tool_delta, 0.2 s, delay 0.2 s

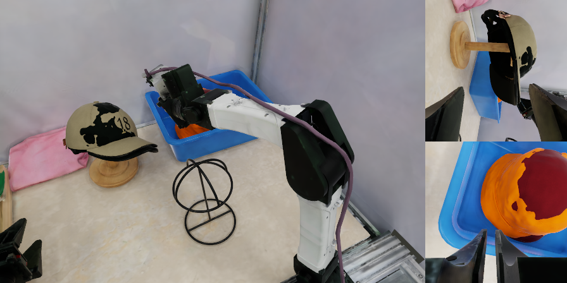R -95 521 644, -36 52 78, 74 -35 57, 10. L -407 573 295, -34 15 93, -6 -99 14, 69. Camera 736, 0 70 71, 100 1 0

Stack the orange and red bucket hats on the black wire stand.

R495518567508498517490 L500500500500500500501
